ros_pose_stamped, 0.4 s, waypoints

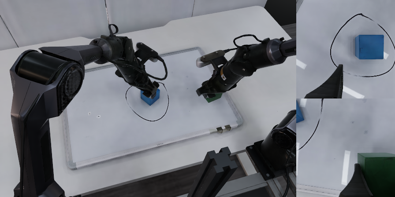R 236 -224 102, 31 4 -95, 15 -99 1, 50. L 315 0 115, 12 -28 -95, -87 -49 4, 98. Camera -193 132 774, 56 -17 -81, -30 -96 0
right_pose: {position: {x: 0.2364, y: -0.2239, z: 0.1022}, orientation: {x: -0.984, y: -0.076, z: -0.158, w: 0.007}}
right_gripper: {position: 0.0501}
left_pose: {position: {x: 0.3150, y: -0.0001, z: 0.1149}, orientation: {x: 0.854, y: -0.496, z: 0.125, w: 0.094}}
left_gripper: {position: 0.0985}

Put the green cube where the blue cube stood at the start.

right_pose: {position: {x: 0.2308, y: -0.2344, z: 0.0987}, orientation: {x: -0.983, y: -0.078, z: -0.164, w: 0.012}}
right_gripper: {position: 0.0346}
left_pose: {position: {x: 0.3199, y: -0.0155, z: 0.1117}, orientation: {x: 0.850, y: -0.500, z: 0.140, w: 0.095}}
left_gripper: {position: 0.0990}
